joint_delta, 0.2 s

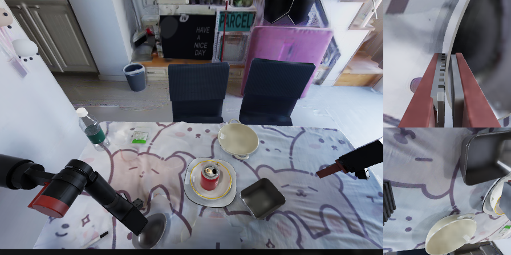R joints 38 80 -101 -95 43 -46 -75, 370 -406 178, 3 45 -89, -45 81 39, 70. L joints 19 63 7 -126 -73 72 -67, 251 165 44, -15 -24 -96, -53 -80 28, 4. Torso joints 522. Base. Head 0 49. Camera 108 0 671, 66 0 -75, 0 -100 0

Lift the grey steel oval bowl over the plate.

R500500500500500500500501 L487501487493477515491496
